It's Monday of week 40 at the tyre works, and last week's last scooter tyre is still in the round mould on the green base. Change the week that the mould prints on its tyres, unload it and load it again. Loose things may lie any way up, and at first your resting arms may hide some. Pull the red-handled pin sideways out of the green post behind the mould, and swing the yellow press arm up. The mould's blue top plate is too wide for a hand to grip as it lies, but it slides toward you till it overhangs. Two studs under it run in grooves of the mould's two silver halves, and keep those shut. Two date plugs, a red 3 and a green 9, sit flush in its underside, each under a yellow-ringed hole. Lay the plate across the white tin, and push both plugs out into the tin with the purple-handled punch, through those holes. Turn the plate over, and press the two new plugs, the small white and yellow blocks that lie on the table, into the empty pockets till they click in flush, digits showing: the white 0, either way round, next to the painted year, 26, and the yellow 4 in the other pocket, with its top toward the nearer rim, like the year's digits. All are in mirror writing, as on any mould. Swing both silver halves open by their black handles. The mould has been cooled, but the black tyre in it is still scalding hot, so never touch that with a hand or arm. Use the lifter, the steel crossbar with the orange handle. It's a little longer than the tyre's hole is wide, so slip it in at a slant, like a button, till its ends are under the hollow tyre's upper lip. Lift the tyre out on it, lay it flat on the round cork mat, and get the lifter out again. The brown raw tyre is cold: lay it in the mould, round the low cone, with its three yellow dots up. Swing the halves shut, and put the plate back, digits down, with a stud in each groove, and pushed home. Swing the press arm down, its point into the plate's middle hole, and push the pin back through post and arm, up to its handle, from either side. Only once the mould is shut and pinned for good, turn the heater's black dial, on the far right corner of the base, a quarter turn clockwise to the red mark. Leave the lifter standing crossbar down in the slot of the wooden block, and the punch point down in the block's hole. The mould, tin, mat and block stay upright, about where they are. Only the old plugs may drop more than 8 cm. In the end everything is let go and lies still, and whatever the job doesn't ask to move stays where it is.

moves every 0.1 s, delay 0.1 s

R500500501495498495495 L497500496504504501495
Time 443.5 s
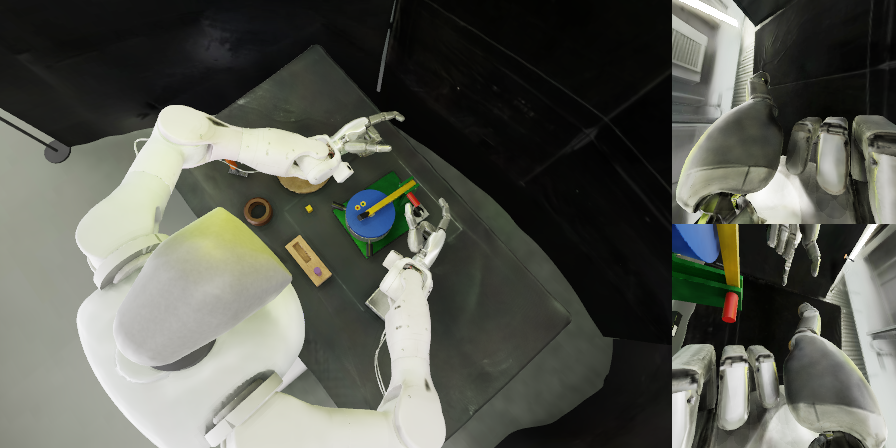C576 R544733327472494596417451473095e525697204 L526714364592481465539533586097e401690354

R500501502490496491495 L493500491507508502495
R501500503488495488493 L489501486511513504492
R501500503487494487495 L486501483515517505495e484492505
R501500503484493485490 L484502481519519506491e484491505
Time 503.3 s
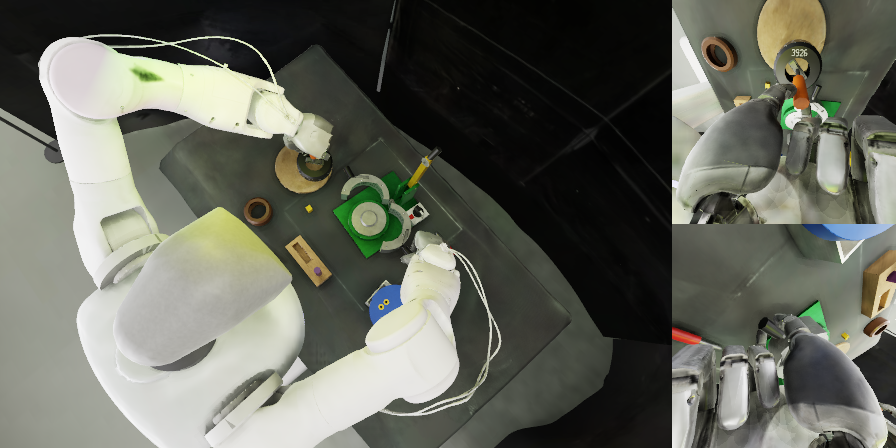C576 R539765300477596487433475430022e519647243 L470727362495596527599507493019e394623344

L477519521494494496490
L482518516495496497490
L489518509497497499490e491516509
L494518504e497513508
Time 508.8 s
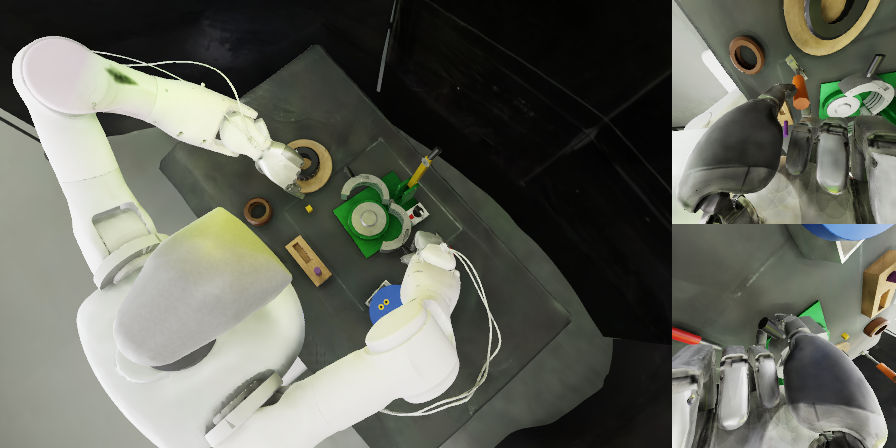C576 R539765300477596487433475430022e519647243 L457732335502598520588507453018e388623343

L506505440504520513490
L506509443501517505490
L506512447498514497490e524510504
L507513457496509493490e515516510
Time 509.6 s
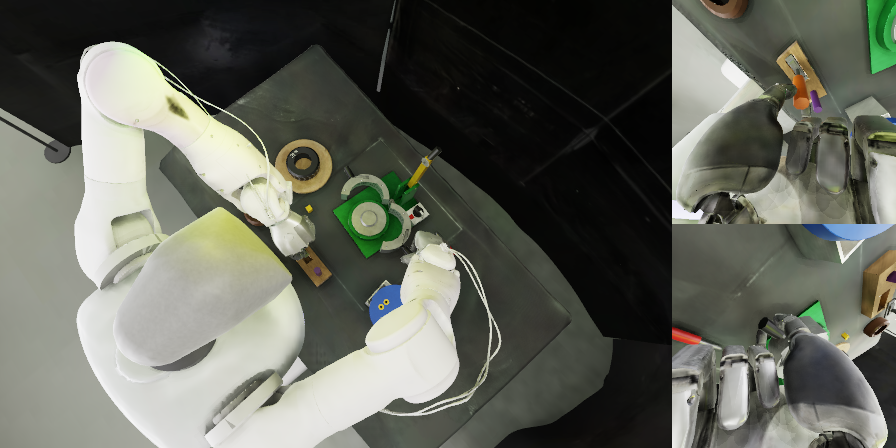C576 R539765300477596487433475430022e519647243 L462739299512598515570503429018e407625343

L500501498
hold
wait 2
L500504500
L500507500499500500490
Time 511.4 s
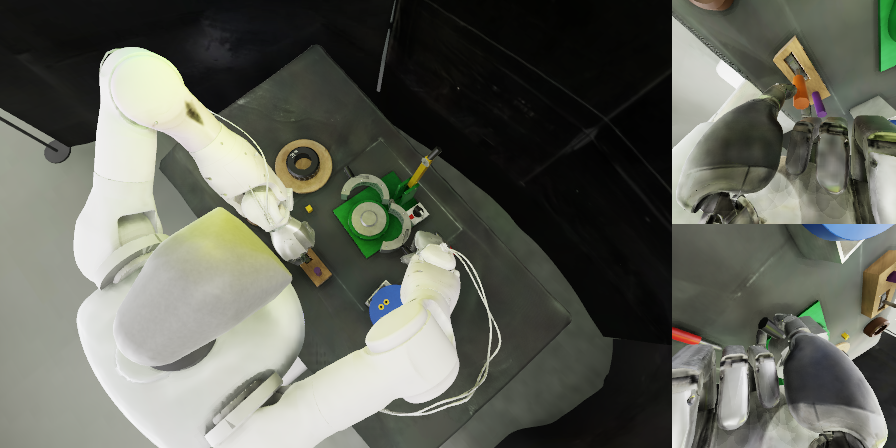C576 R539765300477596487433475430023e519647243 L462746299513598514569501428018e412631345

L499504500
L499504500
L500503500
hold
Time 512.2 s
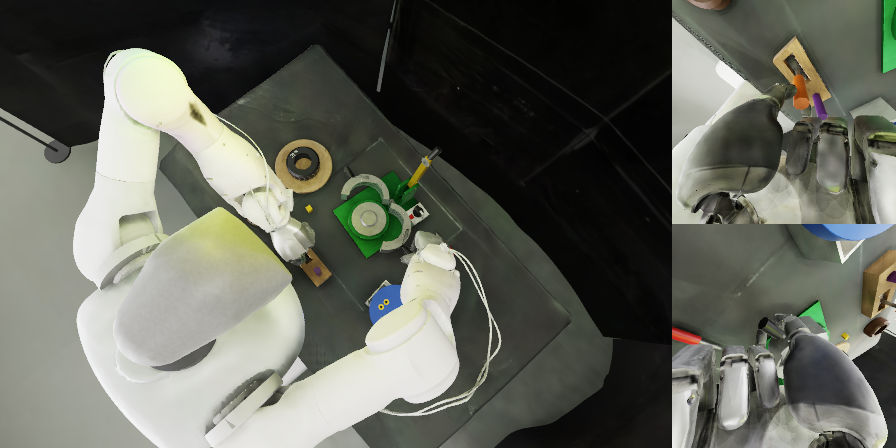C576 R539765300477596487433475430023e519647243 L462747299512598513570501428022e412632345

L501498501500500500507
L500499501500500500508
L500499501500500500505
hold
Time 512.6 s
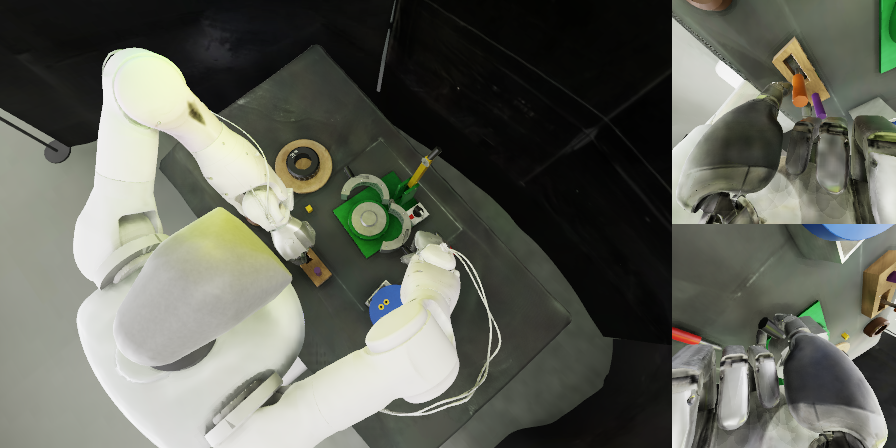C576 R539765300477596487433475430023e519647243 L462746299513598514570501428031e412631345

hold
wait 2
L500489500
L500479500
L493477509503500508510
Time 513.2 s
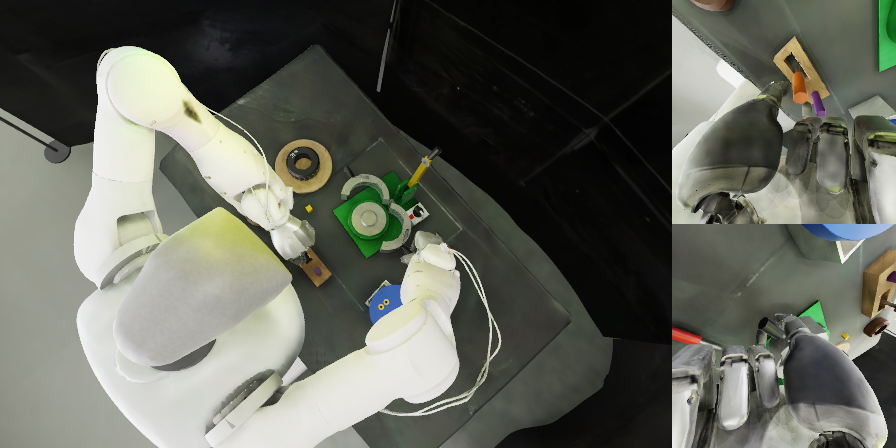C576 R539765300477596487433475430023e519647243 L462742299512598513569501428031e410628344

L485479518506499516510
L479485526509499522521
L473492530510499526517
L468504535506495520525
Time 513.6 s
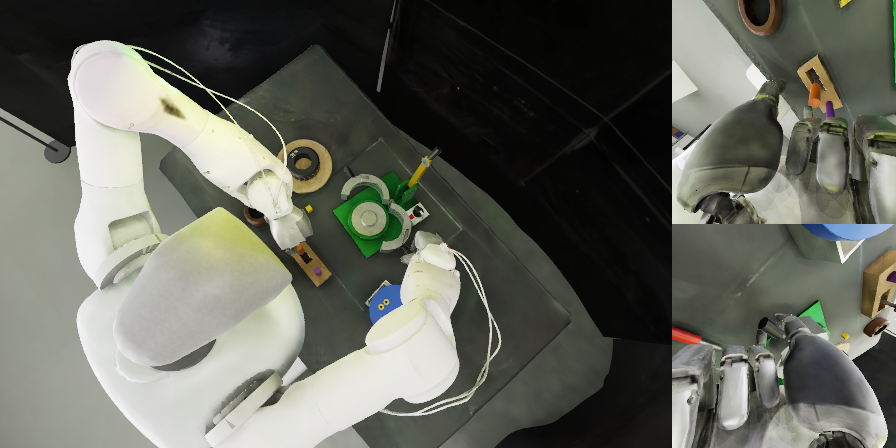C576 R539765300477596487433475430023e519647243 L453736309481595525565531431054e406621340

L464514540503490513518
L465526537499485500518
L468535533495481489511
L472536527493481484511
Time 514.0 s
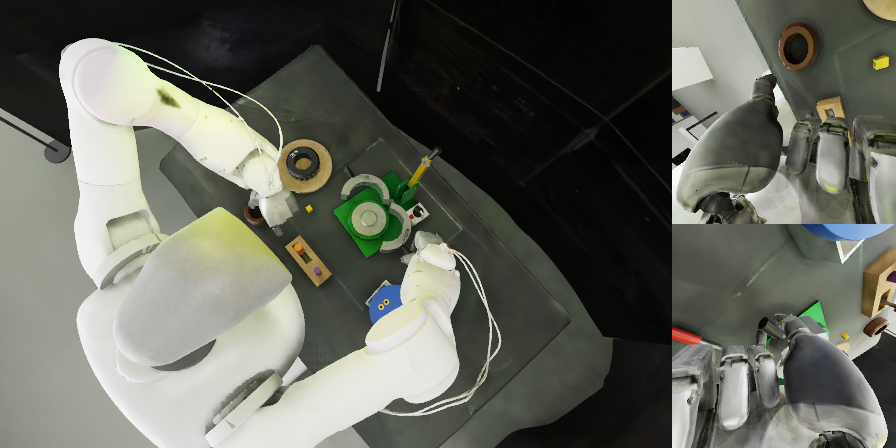C576 R539765300477596487433475430023e519647243 L438746325475595518577531445080e399625344

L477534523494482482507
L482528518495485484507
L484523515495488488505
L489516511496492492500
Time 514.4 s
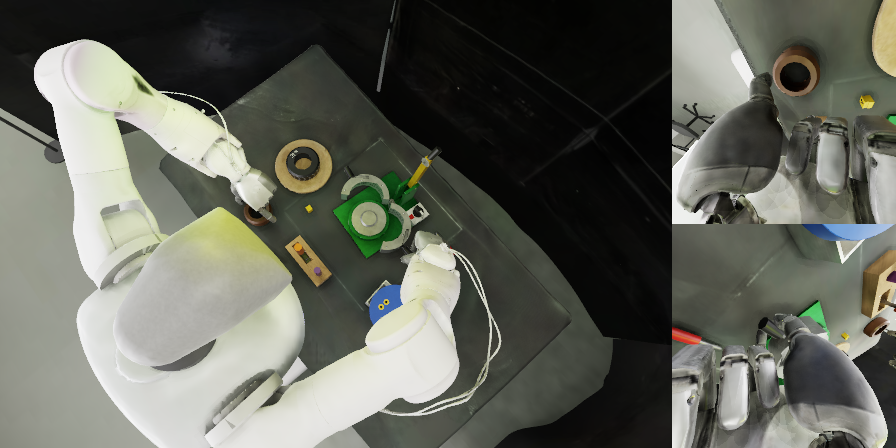C576 R539765300477596487433475430023e519647243 L430758334494600507592508462089e383635351

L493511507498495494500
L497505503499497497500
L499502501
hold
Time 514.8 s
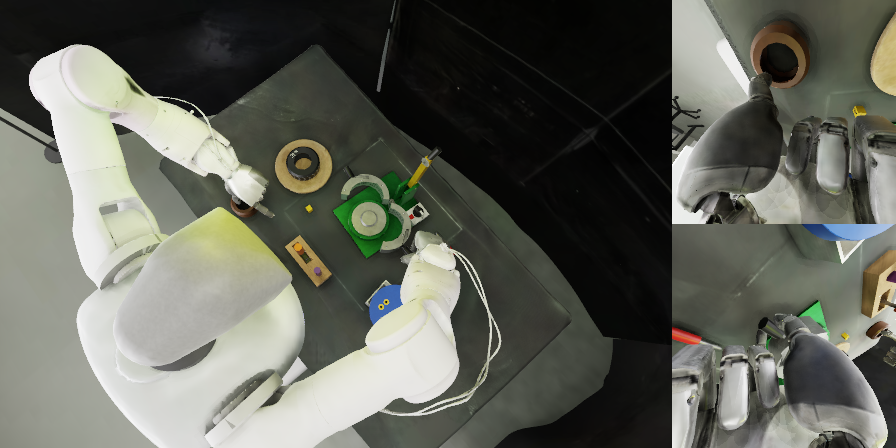C576 R539765300477596487433475430023e519647243 L429761335499600504594502467089e378640353

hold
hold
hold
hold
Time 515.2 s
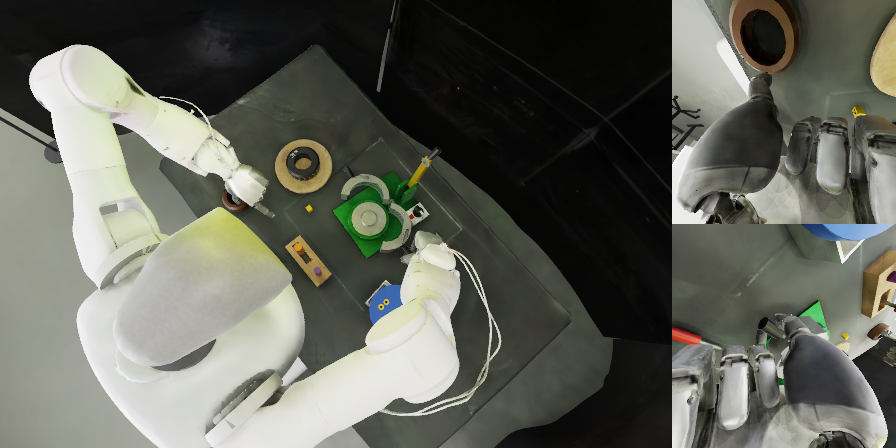C576 R539765300477596487433475430023e519647243 L429761335499600504594502467089e378640353

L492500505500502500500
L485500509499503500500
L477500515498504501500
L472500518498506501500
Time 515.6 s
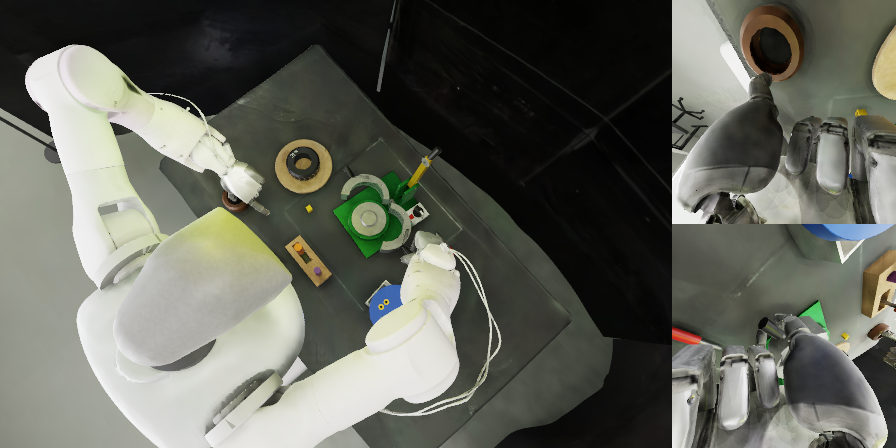C576 R539765300477596487433475430023e519647243 L422761339499600502593502463089e377639352

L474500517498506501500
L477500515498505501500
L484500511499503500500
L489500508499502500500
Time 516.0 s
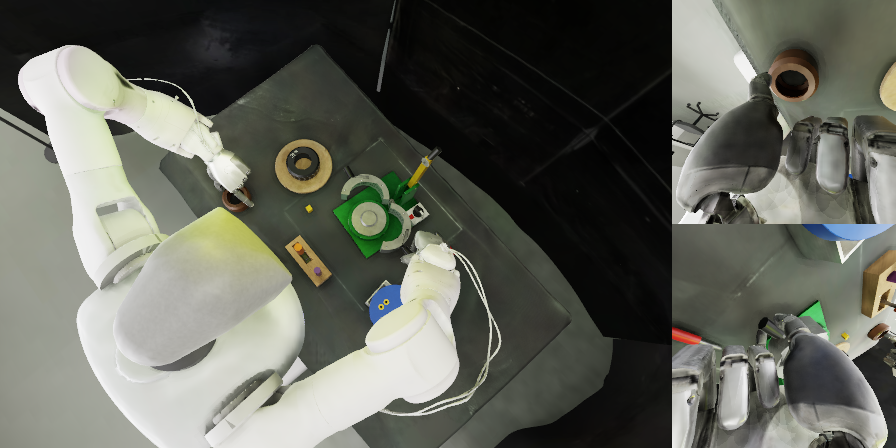C576 R539765300477596487433475430023e519647243 L413761345498600500590502456089e375639352

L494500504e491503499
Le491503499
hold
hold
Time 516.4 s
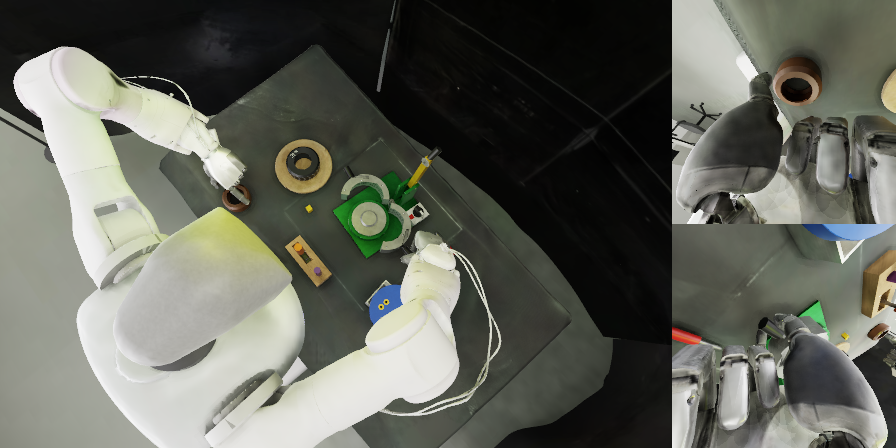C576 R539765300477596487433475430023e519647243 L412761346498600499590501456089e373640352

hold
L500509500
L500517500
L499520500
L500521500
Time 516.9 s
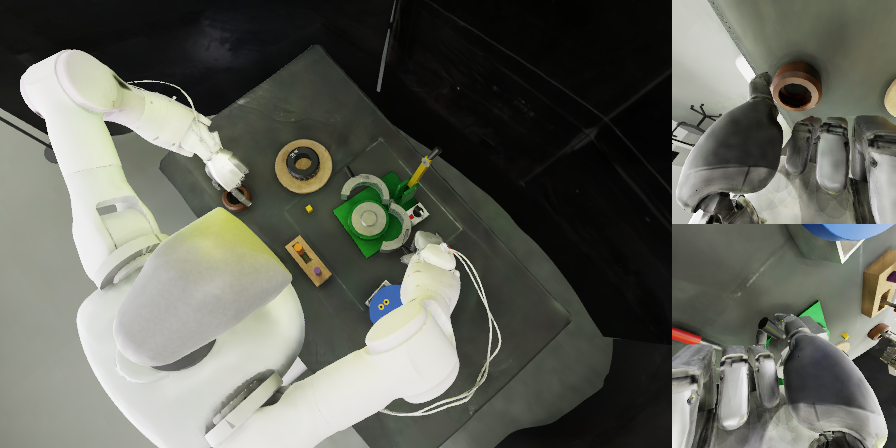C576 R539765300477596487433475430023e519647243 L412766346498600499589502455090e371645353

L500518500e491519503
L499514499e491516502
L499506498500500500490
L499500498500500500490
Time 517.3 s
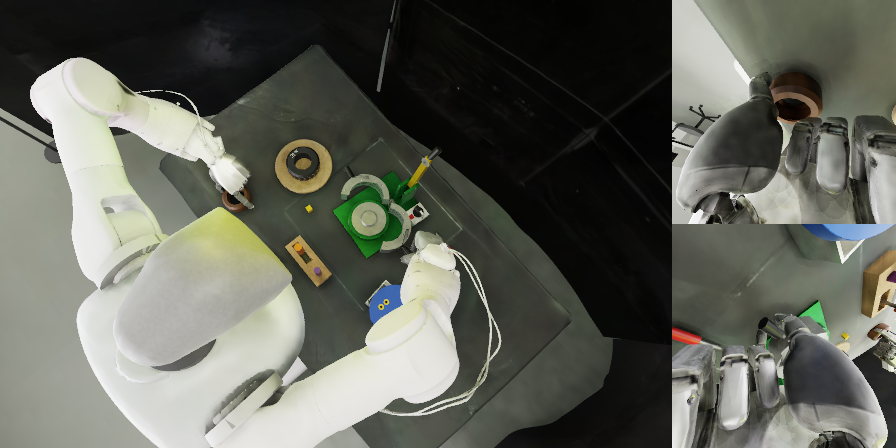C576 R539765300477596487433475430023e519647243 L411772346498600499589502455087e370651354

hold
hold
L500500500501500500460
L500500500501500500460
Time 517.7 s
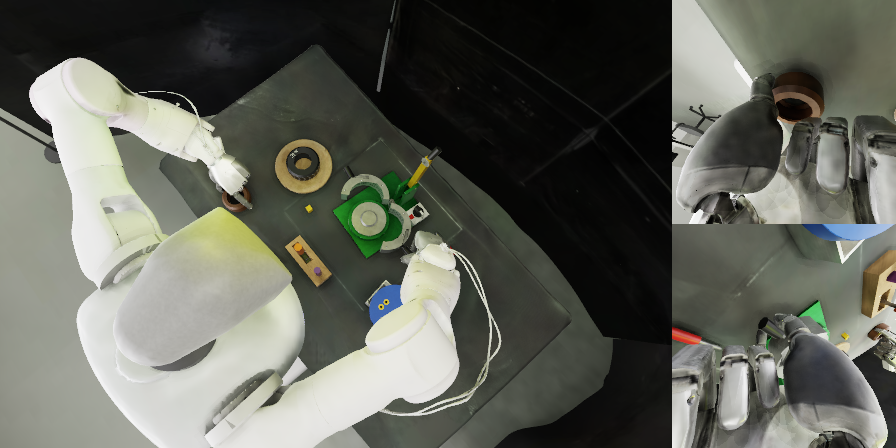C576 R539765300477596487433475430023e519647243 L411772346498600500589502455082e369651354

L500500500500500500460
L500500500500500500460
L500500500500500500460
hold
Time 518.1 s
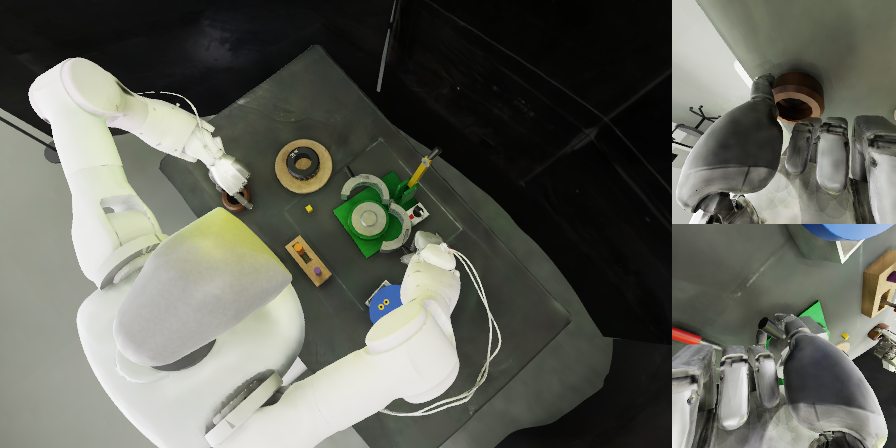C576 R539765300477596487433475430023e519646242 L411772346498600500589502455082e369649353

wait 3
R500488500 L500488500
R500477500 L500477500
R498464505506502503500 L505468501499492500490
R495455509511504506500 L508464501498484500490
R494456515519507510511 L514474501496477500490
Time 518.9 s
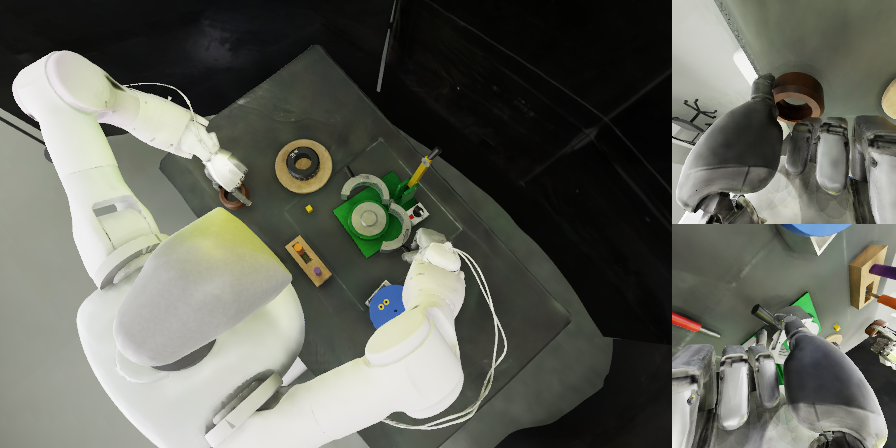C576 R538750302472596495432477430023e519640236 L413760345498600497594501466081e370641351

R491462520524509514511 L520485501494472500490
R490466520525510515515 L527488498491472501490e514491500
R489466521526510514511 L533487496488473501490e518491501
R488466523526509513519 L536486494484475502490
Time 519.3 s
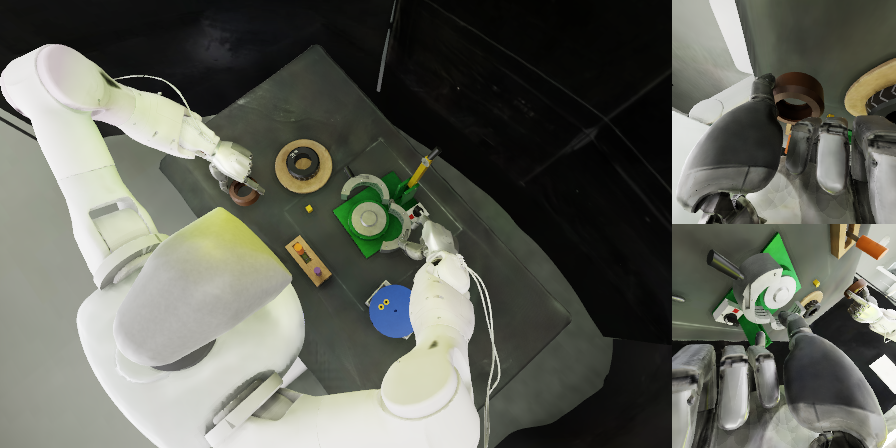C576 R533734312456583535426488434041e524640222 L425753345501599484600501508081e371636349

R488465525527508512515 L539484493481476502490
R487467527526505509527e512527481 L543483492479478501490
R486471528524503507521e511531488 L544483491478479500490e503511506
R488477523520502504524 L544482491476481500490e504514507
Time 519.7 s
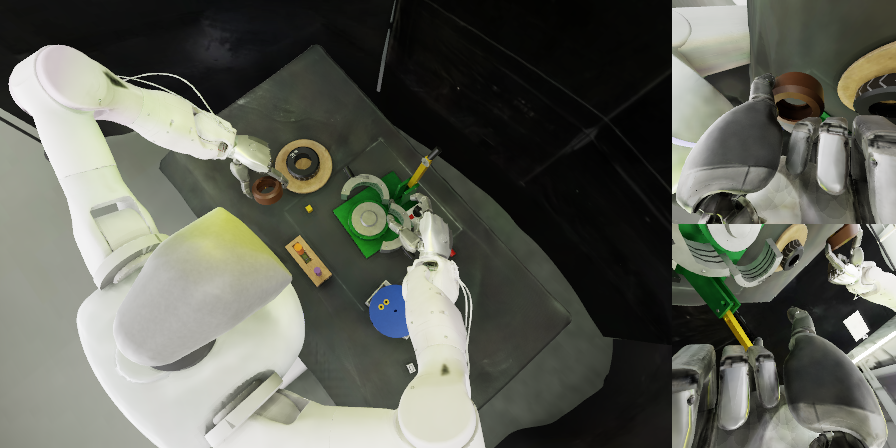C576 R528719324449556566422502438073e528648215 L443746342509589456591510540081e372639351

R491483519515502503516 L545482491475483501490
R494488514510501502514 L546481492474484500490
R495492509507500501507e503517496 L546481492473485499490
R497496504504500500500e503515492 L547481492473487499490
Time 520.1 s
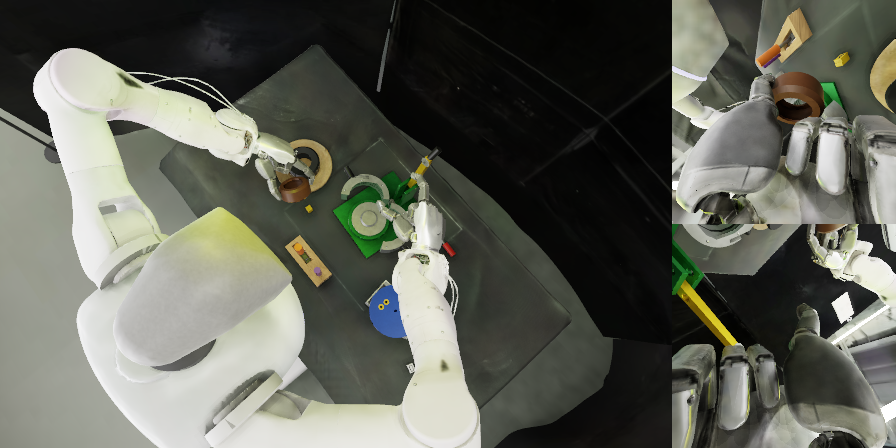C576 R524712330449542575421511440092e530655215 L463737339524566429580529553081e376646354

L547480492472488499490
L548479493472489498490e518524508
L548479494472490497490e519526507
L549479496471490496490
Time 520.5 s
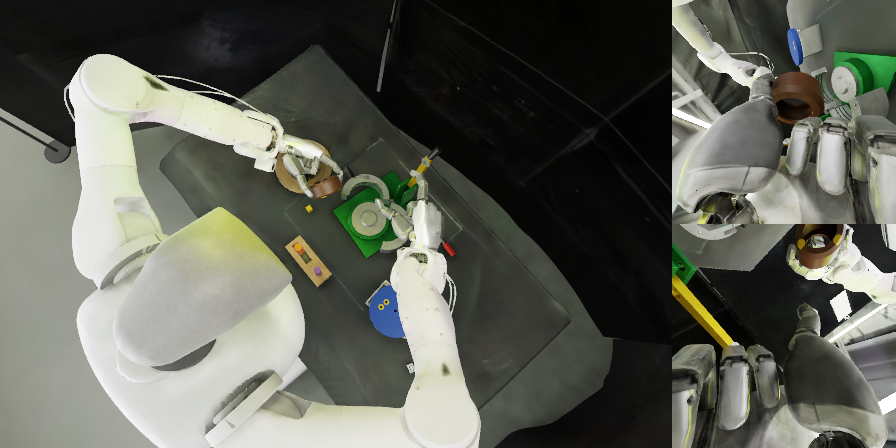C576 R524712330449542575421511440092e531659213 L484728336539532414571549550081e386654357

Re501509493 L551478496470491495490
Re502510492 L549479497472492494490
L548479499474493494490e526529500
L540483499479495495490e520528498
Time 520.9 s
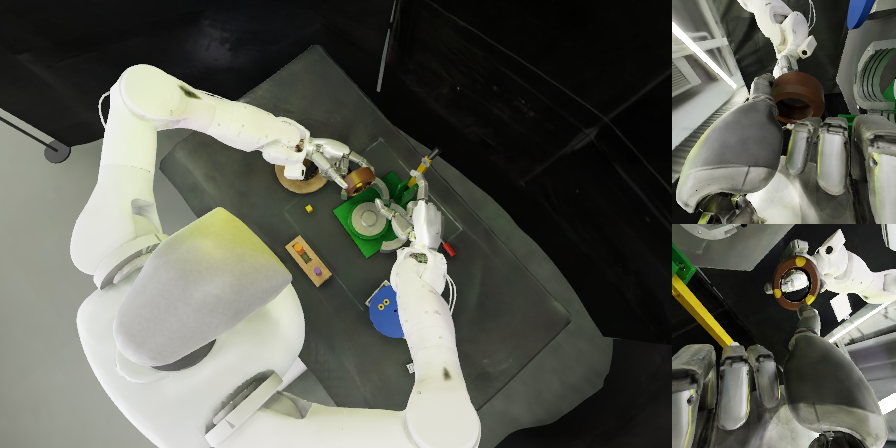C576 R524712330449542576421512440092e531660211 L506717336551491415571561536081e397663358

L532488500482495496490
L523491499488497497490
L515493499492498497490
Re501506496 L507496500496499498490
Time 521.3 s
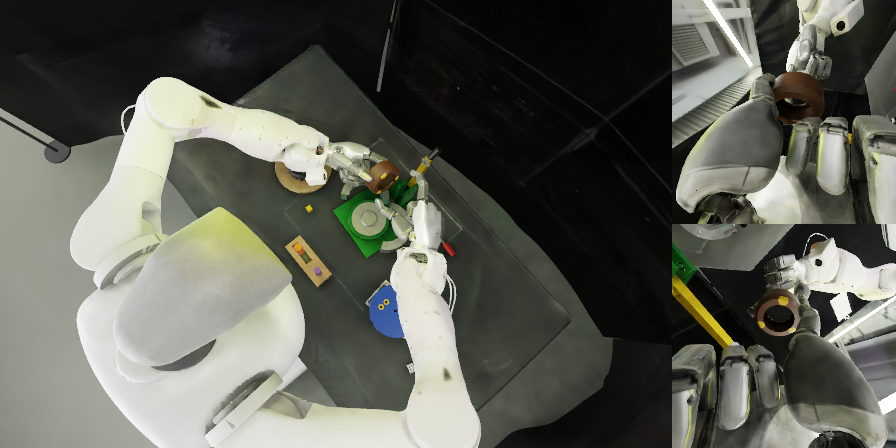C576 R524712330449542575421512440092e531661211 L516713336555472421572564528081e403671357

Re501506496 L502499500e498506500
Le496505500
hold
hold
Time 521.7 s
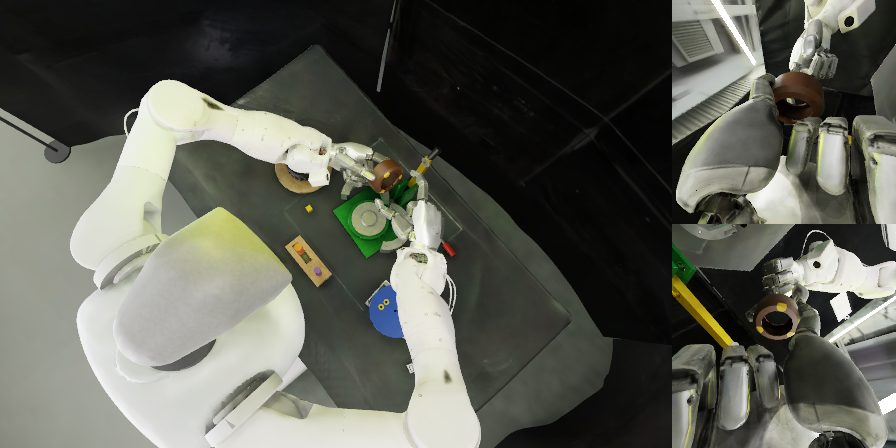C576 R524712330449542575421511440092e531662211 L517713336554471421573563527081e404672357

hold
R496502506
R492504512
R489504514501501500500
R489505515
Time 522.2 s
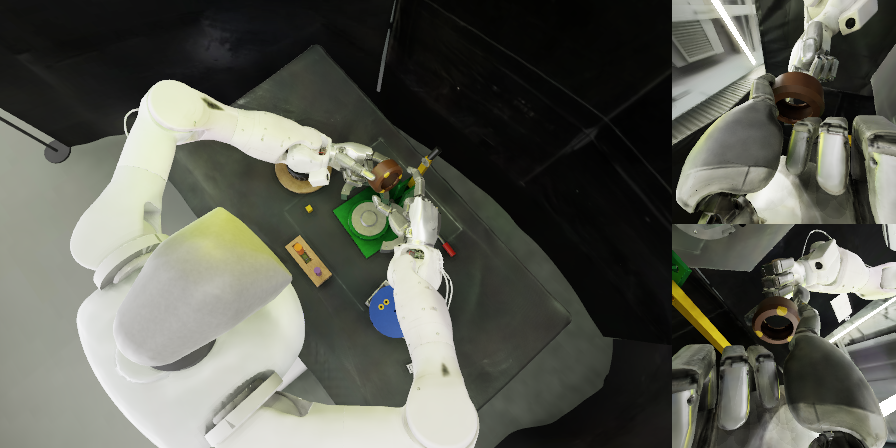C576 R522714334450541576420512441092e531663214 L517713336554471421573563527081e404672357

R490504512
R492503510
R497499504500500499489e500506500
R500496500500500499489e501504494
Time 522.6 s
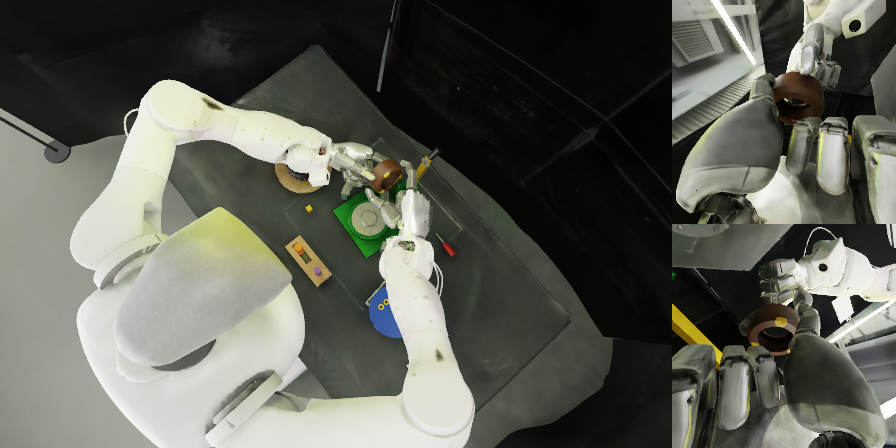C576 R519714338450542576420513441089e531665218 L517713336554471421573563527081e404672357

R502497499500501500495
hold
R501499500501500500460
R501499500501500500460
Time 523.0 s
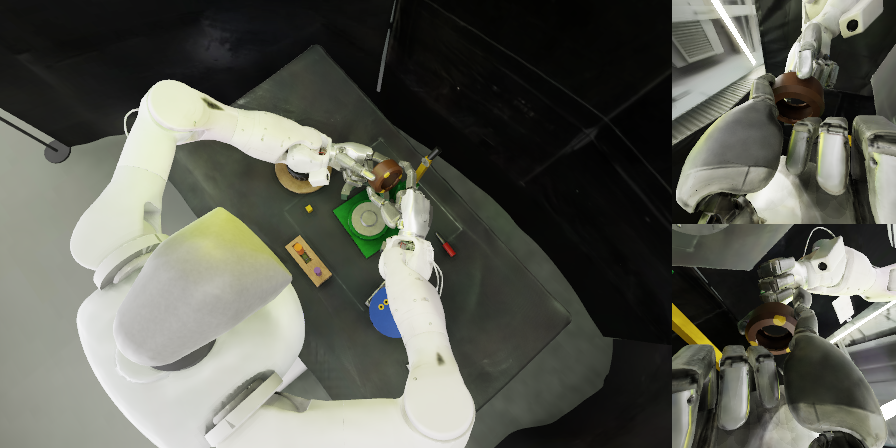C576 R519714338450541576420513441083e531665217 L517713336554471421573563527081e404672357

R500499500500500500460
R500499500500500500460
R500499500500500500460
R500500500
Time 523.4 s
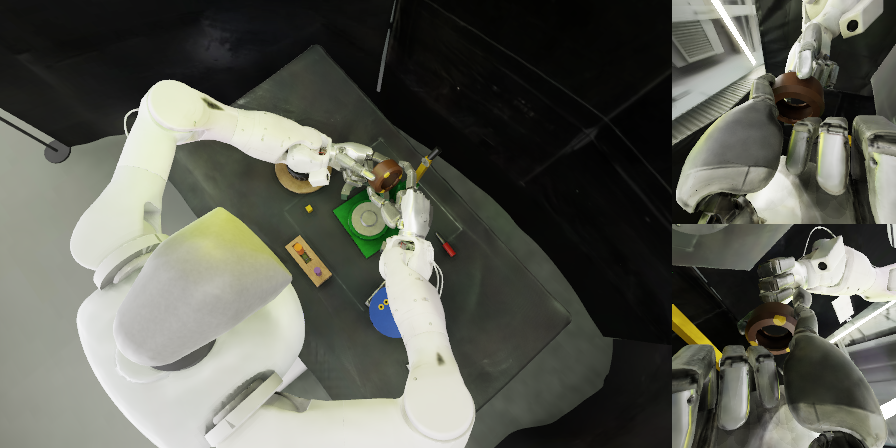C576 R519714338450542576420513441083e531665217 L517713336554471421573563527081e404672357

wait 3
R501499500 L500500499500500500514
L500500498500500500509
L500501497500500500516
L500500497500500500508
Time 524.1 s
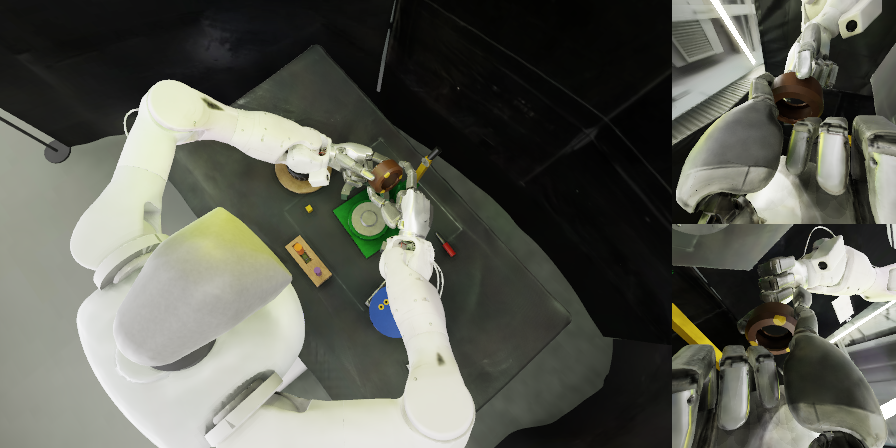C576 R519714338450542576420513441083e531665216 L517713336555471421572563527088e403673357

R504497494 L500500498e495507500
R508496488 Le494508500
R507500488498499498490 L494503507
R505503490497498495490 L489505514
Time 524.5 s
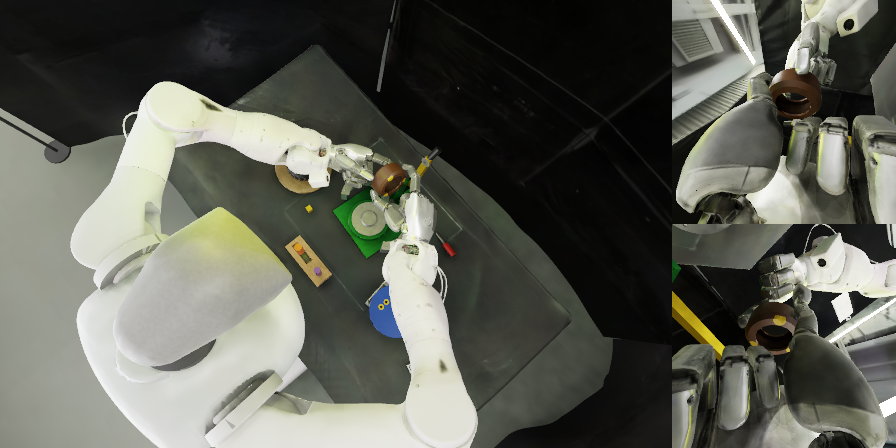C576 R521713334450543576421513441083e531663214 L516713337555471422572563527092e401674357

R501509493493496490490 L486508518501501500500
R497516495489494486490 L486510518503503501500
R495519496487492483490 L486519518511507502493
R495522496485491482490 L486527518517510503493e503507499
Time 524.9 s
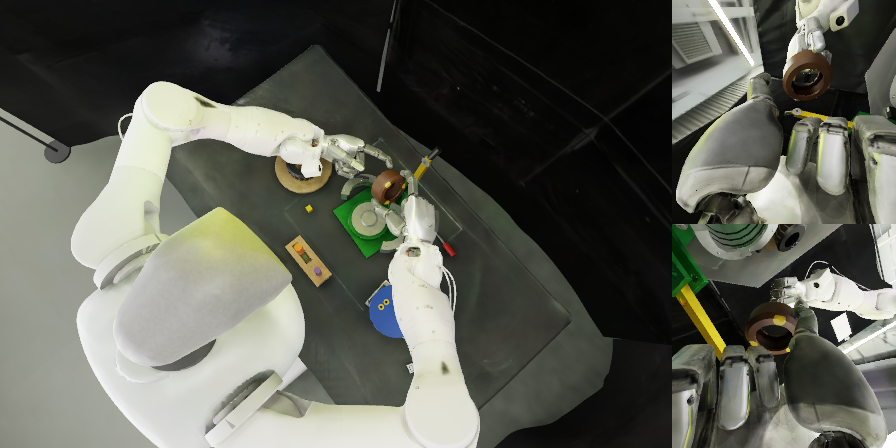C576 R520720331455562564429518432083e530657216 L510719345552479417572563529091e400675357

R494523496484490480490 L487529517521513504489e507508498
R493524496483490479490 L486532517523515505492
R494525496483490478490 L488528515524515504489
R494525496483489478490e488484525 L490526512525515504493
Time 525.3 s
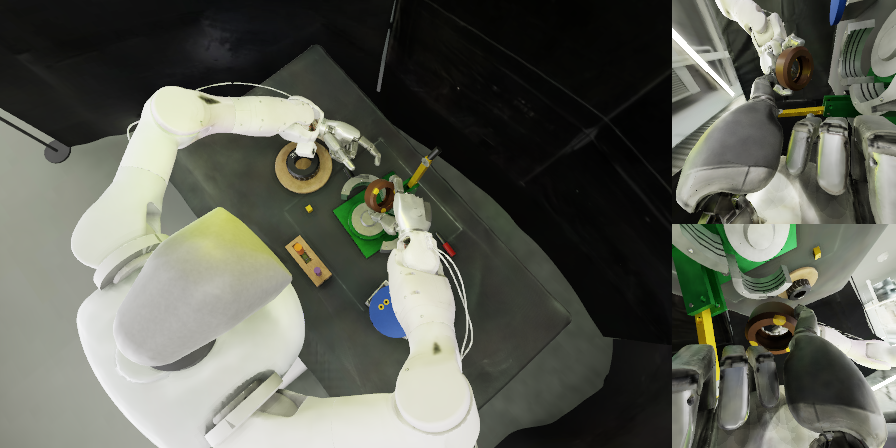C576 R518731329470587539446519418083e526648225 L504732353534512407575556535074e404677357

R494525496483490479490e487486527 L491524510525514505489
R494525496483490479490 L491522509525514505492e509499498
R494523496484490480490 L493519509526514504489e507498498
R494521496486491481490 L493519508525513505493
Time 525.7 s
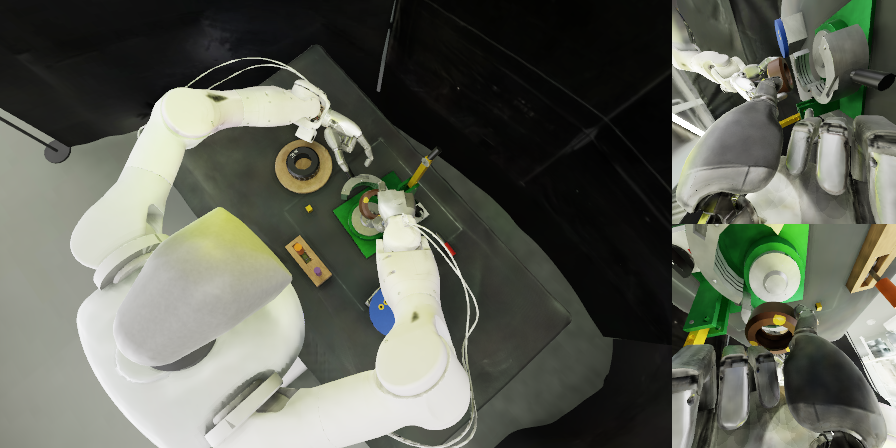C576 R515743327496599513464510407083e520642237 L500743357513549414579547539057e409674356

R495516497489493486490 L495516507525513505489
R497512498492495490490 L495516506526513505493
R498510498494496491490 L496514504526513505489
R498510498494496492490 L497512503526512505493
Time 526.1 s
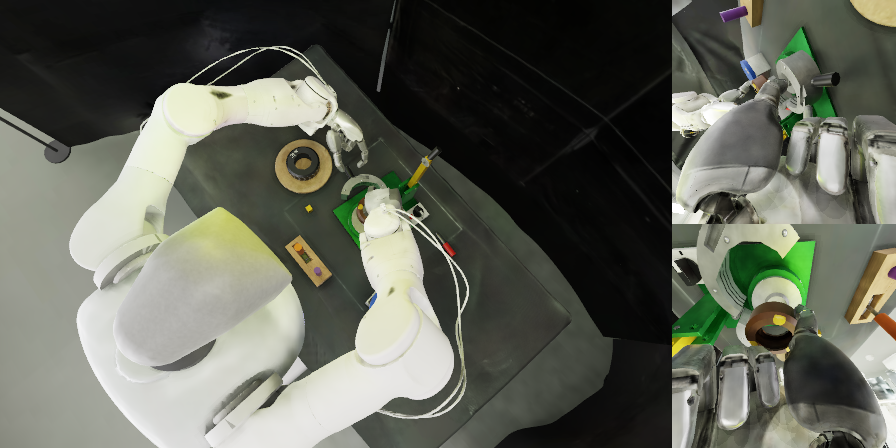C576 R514749325513599500473503404083e515641245 L498750360494579439583538540040e412669355

R499506499496498495490e501506502 L499509501524512505491
Re507507495 L500506500523511504494
L501504498519509503493e503489499
L501502498515507503500e503492498
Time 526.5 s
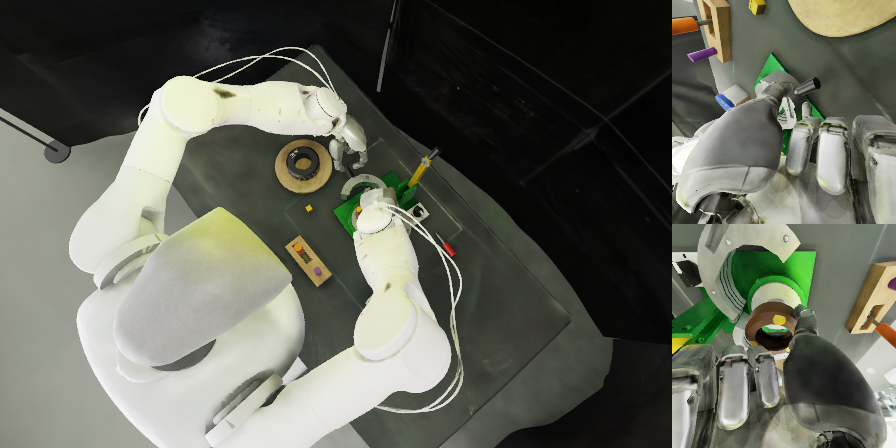C576 R514750325517599497475501403083e514642246 L497754360481593470588530538028e415662354

L500502498511505503500
L501501499508504502500
Re504503496 L500500500504502501500
Re504503496 L500500499
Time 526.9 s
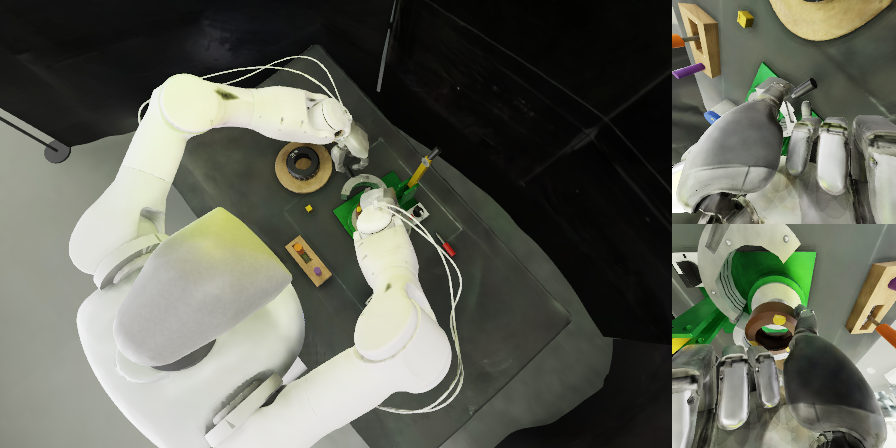C576 R514750325517598497475501403083e515642246 L497754360477596482589528537026e416660354

hold
hold
hold
R500505500
R500509500
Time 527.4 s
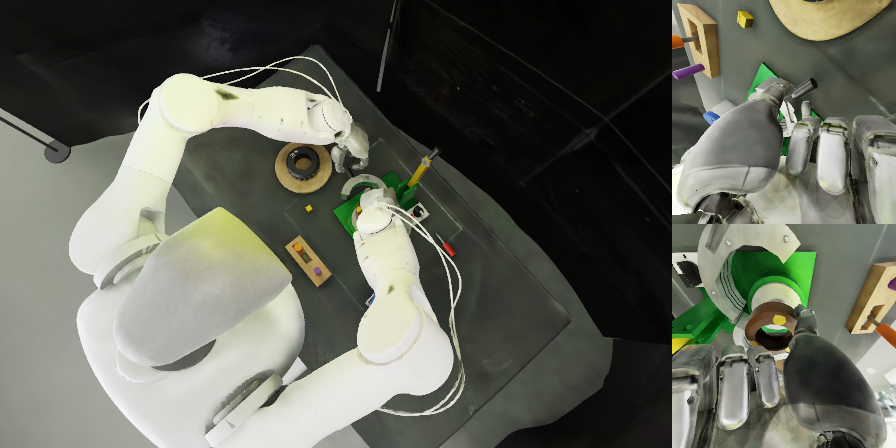C576 R514751325517599497475501403083e516643245 L497754360477596482589528537026e416660354

R499510500
R499509500499500501490
R500508500
R500507500e505510498
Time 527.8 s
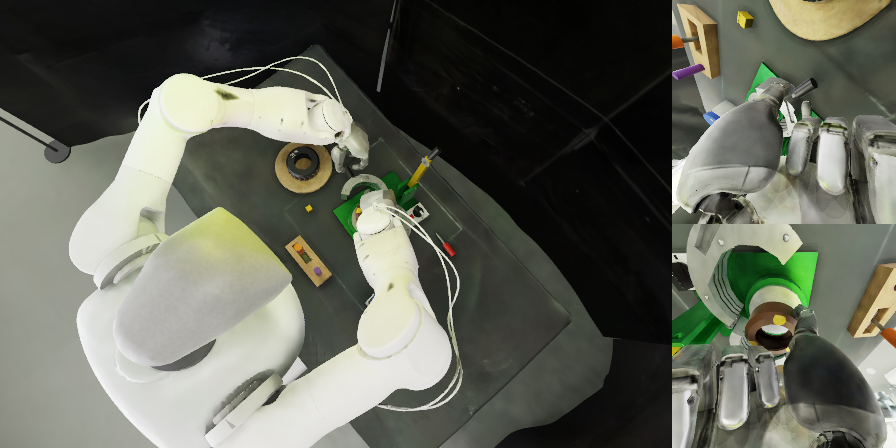C576 R514755325516599496475500403083e516646246 L497754360477596482589528537026e416660354

R499507501e505510498
R500507500
R500504500
R500503500
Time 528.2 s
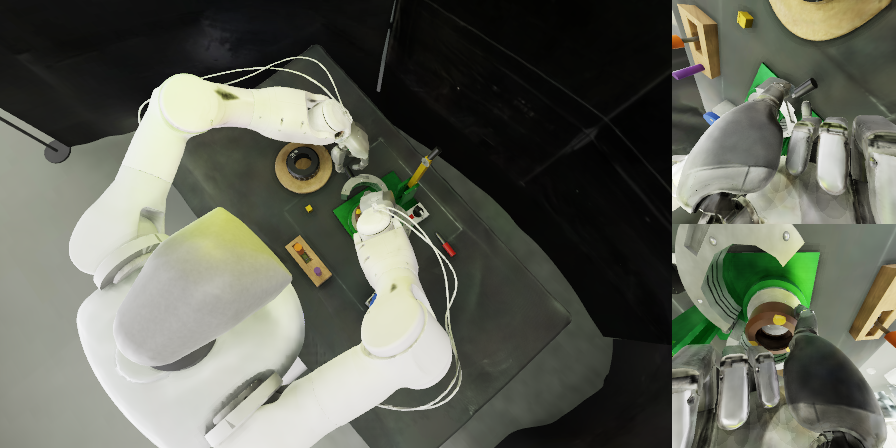C576 R514757325516599496475500403083e517649246 L497754359477596482589528537026e416660354

R500504500
R500505500
R500504501e504507498
R500503501e504507497
